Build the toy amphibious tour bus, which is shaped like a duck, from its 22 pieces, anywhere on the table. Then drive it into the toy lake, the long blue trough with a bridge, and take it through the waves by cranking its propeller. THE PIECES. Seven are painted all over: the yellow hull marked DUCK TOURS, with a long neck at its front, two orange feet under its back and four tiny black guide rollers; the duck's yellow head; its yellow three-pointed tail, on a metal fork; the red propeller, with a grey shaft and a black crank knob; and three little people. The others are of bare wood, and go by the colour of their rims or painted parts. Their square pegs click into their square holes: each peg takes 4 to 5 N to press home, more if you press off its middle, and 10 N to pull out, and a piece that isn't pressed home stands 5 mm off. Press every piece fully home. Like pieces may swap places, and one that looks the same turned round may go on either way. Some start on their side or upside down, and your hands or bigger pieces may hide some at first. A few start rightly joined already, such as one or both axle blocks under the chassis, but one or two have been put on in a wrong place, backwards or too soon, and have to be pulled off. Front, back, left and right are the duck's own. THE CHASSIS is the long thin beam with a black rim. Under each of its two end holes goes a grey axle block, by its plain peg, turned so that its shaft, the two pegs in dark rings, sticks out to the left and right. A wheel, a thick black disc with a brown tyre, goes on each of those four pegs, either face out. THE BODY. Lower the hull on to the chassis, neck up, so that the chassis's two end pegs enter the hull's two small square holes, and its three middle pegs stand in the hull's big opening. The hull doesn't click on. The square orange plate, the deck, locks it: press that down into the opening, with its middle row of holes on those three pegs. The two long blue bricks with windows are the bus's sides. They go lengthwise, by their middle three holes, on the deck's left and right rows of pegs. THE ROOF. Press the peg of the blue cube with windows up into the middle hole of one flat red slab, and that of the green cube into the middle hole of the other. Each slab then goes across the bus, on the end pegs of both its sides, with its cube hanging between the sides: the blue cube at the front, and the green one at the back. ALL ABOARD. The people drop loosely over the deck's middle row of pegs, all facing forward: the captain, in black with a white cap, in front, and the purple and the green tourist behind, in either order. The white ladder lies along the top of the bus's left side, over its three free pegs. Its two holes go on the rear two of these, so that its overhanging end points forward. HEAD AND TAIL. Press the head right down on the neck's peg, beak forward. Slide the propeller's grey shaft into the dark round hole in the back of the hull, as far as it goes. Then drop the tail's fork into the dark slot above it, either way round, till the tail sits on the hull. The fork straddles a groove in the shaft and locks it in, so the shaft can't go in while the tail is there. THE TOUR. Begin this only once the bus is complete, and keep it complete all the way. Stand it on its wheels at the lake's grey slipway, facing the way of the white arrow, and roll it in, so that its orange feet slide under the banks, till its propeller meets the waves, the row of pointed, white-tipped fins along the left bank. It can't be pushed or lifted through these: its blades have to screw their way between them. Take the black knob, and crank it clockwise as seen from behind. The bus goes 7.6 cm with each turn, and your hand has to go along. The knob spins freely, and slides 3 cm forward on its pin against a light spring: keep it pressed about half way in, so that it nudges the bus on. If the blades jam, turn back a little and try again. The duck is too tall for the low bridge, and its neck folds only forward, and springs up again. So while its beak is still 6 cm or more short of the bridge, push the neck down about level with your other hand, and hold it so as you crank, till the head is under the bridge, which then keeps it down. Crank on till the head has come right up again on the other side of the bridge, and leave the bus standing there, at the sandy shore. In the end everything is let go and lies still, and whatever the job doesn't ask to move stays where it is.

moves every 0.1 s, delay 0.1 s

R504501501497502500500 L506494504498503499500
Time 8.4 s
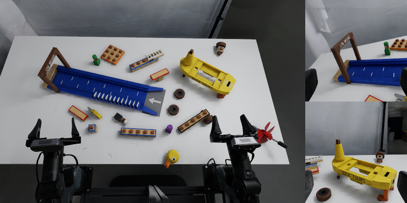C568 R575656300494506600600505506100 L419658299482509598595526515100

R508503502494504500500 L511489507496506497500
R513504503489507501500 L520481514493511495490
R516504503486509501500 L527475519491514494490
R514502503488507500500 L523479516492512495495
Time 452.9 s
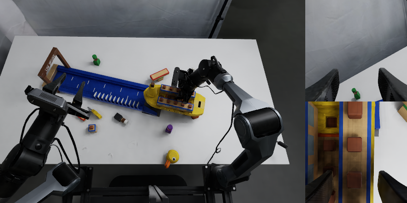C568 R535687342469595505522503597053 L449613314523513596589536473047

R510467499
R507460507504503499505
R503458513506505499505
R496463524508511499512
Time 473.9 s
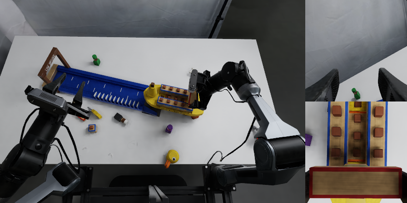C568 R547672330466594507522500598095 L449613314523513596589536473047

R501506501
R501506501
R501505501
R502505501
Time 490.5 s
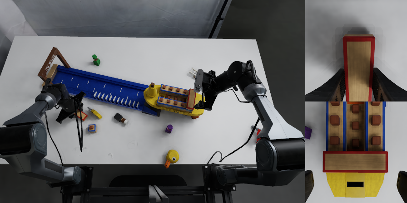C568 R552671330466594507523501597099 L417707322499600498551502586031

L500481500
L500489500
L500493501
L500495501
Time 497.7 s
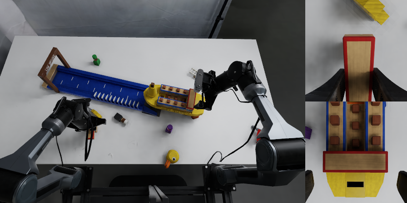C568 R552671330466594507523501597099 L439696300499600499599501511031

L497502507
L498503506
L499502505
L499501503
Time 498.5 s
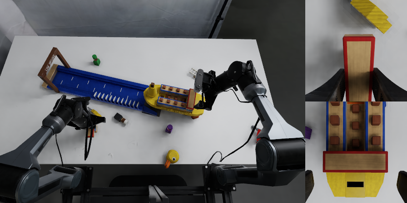C568 R552671330466594507523501597099 L438697303500600500599500511031

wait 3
L500501500
L501502500501500501490
L501503500
L500504499
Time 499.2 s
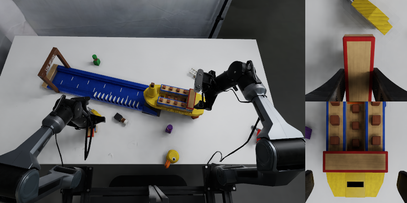C568 R552671330466594507523501597099 L438698303500600501599500512031

L500504499
L500504499
L500504499
L500505499
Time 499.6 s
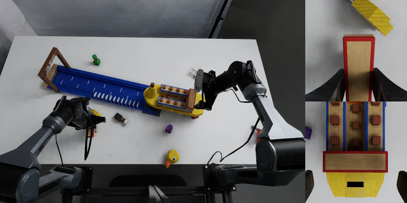C568 R552671330466594507523501597099 L438698303500600501599500513031

L500506499
L500507499
L500508499
L500507499
L500504499
L500503499
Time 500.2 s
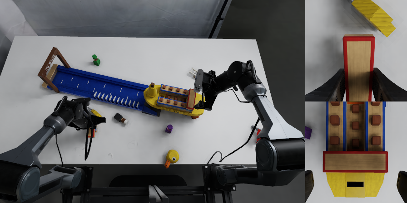C568 R552671330466594507523501597099 L438700303500600501599500513031

L500503499
L500503499
L500503499
L500503499
L500503499
L500502499
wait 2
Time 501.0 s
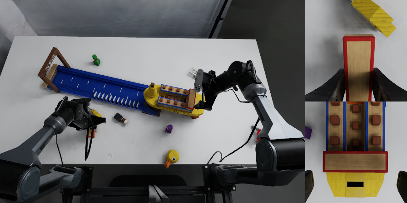C568 R552671330466594507523501597099 L438701303500600501599500513031

hold
L500504498498500500490
L499506497
L499506496497500500490
L498506494497500500490
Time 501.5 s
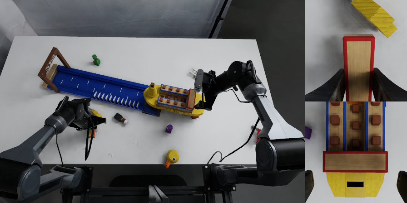C568 R552671330466594507523501597099 L438701303500600501599500513031

L498507493496500501490
L497509492496500501490
L497508492496500501490
L498507492496500500490
L498507493496500500490
L498507493496500501490
L498507493497500501490
L498506493
L498506493497500500490
L498506493497500500490
L498507493497500500490
L498507493496500501490
L498507493496500501490
L498507493497500501490
L498506493497500500490
L498506493497500500490
L499505495
L499502497499500500490
L499501498
L499500500500500500490
L500494500
L500488500
L504476501502501499490
L508465504504501498490
L519454508510502497490
L528448511514502495490
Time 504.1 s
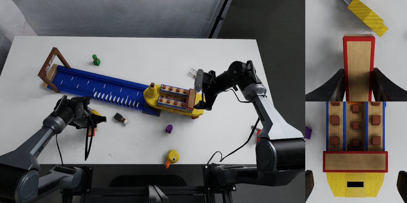C568 R552671330466594507523501597099 L440696304500600504599499511031

L538446510516502493490
L543446508516502491490
L543455503511502491490
L540464500507501492490
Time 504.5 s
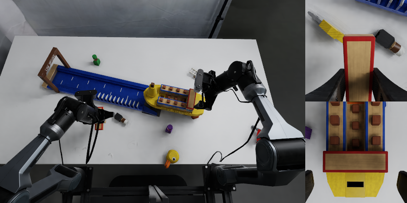C568 R552671330466594507523501597099 L453681308508598519599491507031

L536471498504501494490
L538481496501501496490
L539491495497502498490
L537498495495502500490
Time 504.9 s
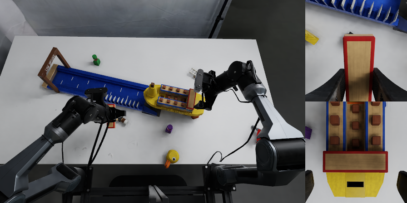C568 R552671330466594507523501597099 L466675307514596523599485504031

L535506494493502502490
L534511492492501504490
L533515491492501505490
L530518490492501506490
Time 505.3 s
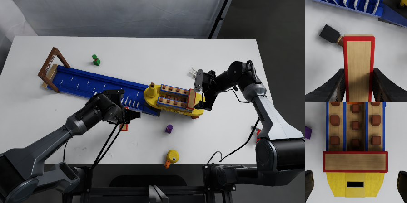C568 R552671330466594507523501597099 L478679305512598514599488502031

L526519490493501507490
L522518491494501506490
L516511494496500504490
L511509496497500503490
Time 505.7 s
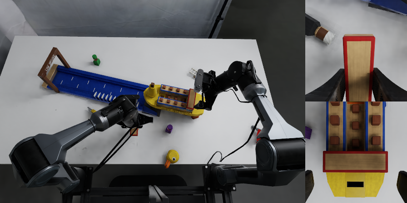C568 R552671330466594507523501597099 L487688302505600505600495502031

L509507497498500502490
L508506497499500502490
L507505498
L506502500500500501490
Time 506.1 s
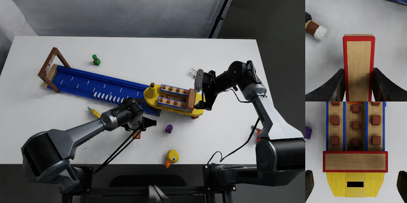C568 R552671330466594507523501597099 L490693300500600501600500501031

L505500502
L504500502
L504500503
L503501503
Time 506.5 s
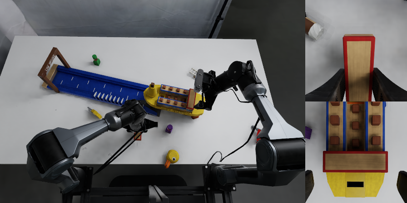C568 R552671330466594507523501597099 L491696299499600501600501501031

L502501502
hold
L500497501
L499496501
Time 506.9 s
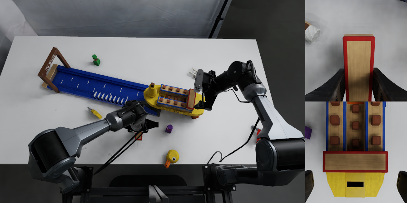C568 R552671330466594507523501597099 L491697300499600501600501501031

L499496502
L500496502
L500495502
L500495502
L500495502
L500495502
L500495502
L500495501
L500495501
L500496501
L501496501
L501496501
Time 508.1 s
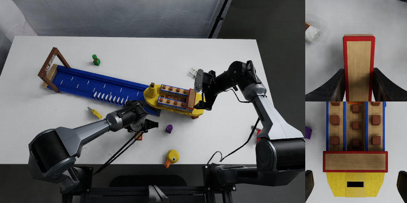C568 R552671330466594507523501597099 L491698300499600501600501501031

L500496501
L500496501
L500496501
L500496501
L500496501
L501496501
L501496501
L501497501
L501498501
L501498501
L501498501
L501498501
L501498501
L501498501
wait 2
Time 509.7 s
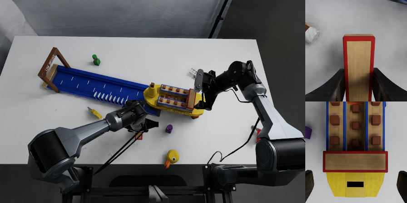C568 R552671330466594507523501597099 L492697300500600502600500501031

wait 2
L499501500499500500490
L499503500
L499506500
L499509500
L498509499499500501490
L498512498
L497514498
L497515499
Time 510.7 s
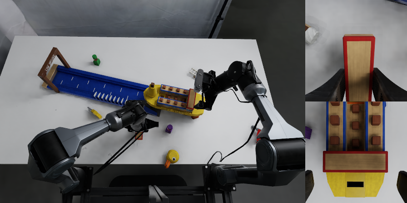C568 R552671330466594507523501597099 L492697300500600502600500501031

L497514499498500502490
L498511499
L497509499
L498507499
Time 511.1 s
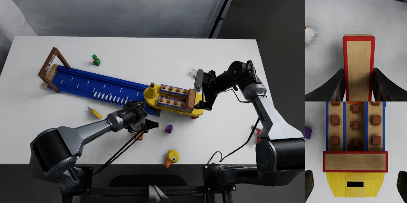C568 R552671330466594507523501597099 L491699300500600502600500501031

L498507499
L498507499499500501524
L498507499499500501524
L498507499499500501519
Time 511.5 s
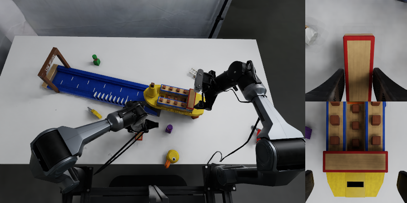C568 R552671330466594507523501597099 L491700300500600502600500501043

L498507499
L498507499
L498506499
L498504499
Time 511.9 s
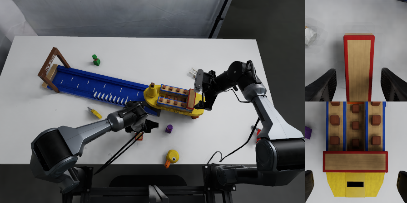C568 R552671330466594507523501597099 L491700300499600502600501501053

L499502499
L499502499
hold
hold
hold
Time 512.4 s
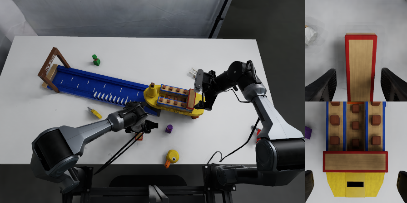C568 R552671330466594507523501597099 L491701300499600501600501501053

hold
R492494498503500500500 L500494500
R483488496506499500500 L500487500
R470479492511498501500 L499476501
R461474489513497502500 L499466502
R459476488513497504500 L496462505501498498500
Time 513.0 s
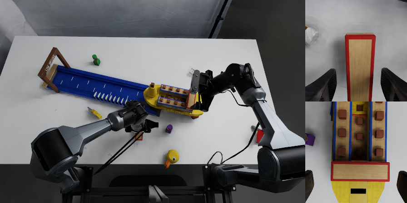C568 R546665327465593513520494598099 L491698300499600501600501501053

R460479488511497504500 L492464508503496496500
R464484488509498504500 L491468509503495496500
R463490487506498504500 L487470514505493494500
R462496486504498504500 L482470518507491492500
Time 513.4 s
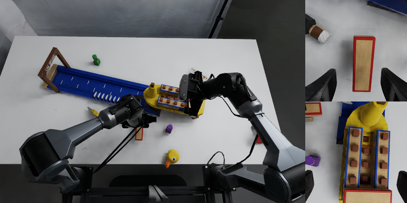C568 R532658322460589521516484597099 L489689303502600504600498506053

R463500487503498504500 L480471519508490492500
R463507487501498503500 L478472519508489492500
R463513487499497502500 L477473519509489491500
R465518488497497501500 L477474520510489491500
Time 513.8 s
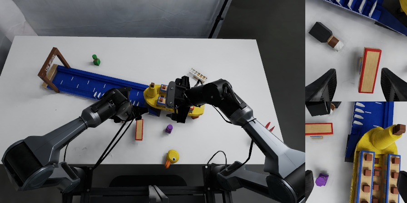C568 R522658317457587522513482598099 L483681308508599510598491515053

R467526488495498499500 L476474518511489491500
R468530488494498497500 L475473517511489491500
R470532488494499497500 L474473516511489492500
R472534487494499496500 L473473514512489492500
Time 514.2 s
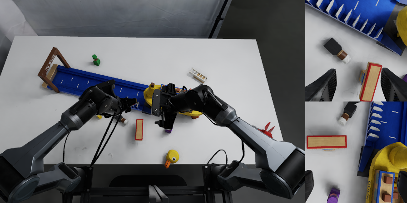C568 R509665311456589515508487599099 L473673315515596524594478527053

R474535487494499496500 L472473513512489492500
R476536487495498495500 L473474512512489493500
R478537486495498495500 L470473510513488493500
R481535486495499495500 L470473508513488493500
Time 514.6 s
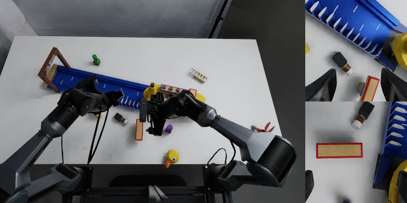C568 R501675306460592507505494600099 L464665319518591537588468535053

R485531487496499495500 L472475507512489494500
R489524490497500496500 L476478505511490495500
R493519494498500497500 L480481504510492496500
R495514496 L483483503509493497500
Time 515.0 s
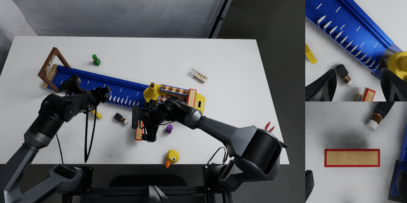C568 R496683302465594502503499600099 L455659321518585550581458542053

R496512498 L486485502508495498500
R496511498500500499500 L489487502506496498500
R497510499 L493490501505497498500
R499508499 L494490501505497498500
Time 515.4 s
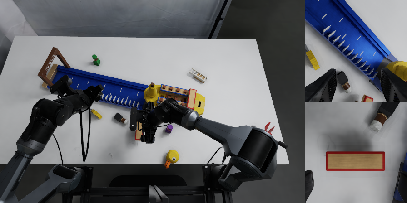C568 R495685301466594501503500600099 L450656321516581556578455544053

R499506500 L494490500505497498500
R499506500 L492489501505497498500
R499506500 L492489501505497499500
R500506500 L494491501504498499500
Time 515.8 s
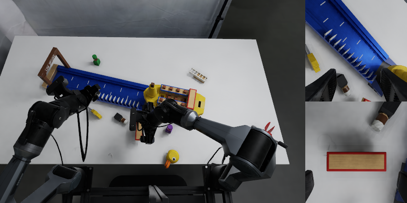C568 R495686300466594501503500600099 L448654322515579559576452545053

R500506501 L497493500503499499500
R500506501 L498494500503499499500
R500506501 L500494500
R500506501 L500494500
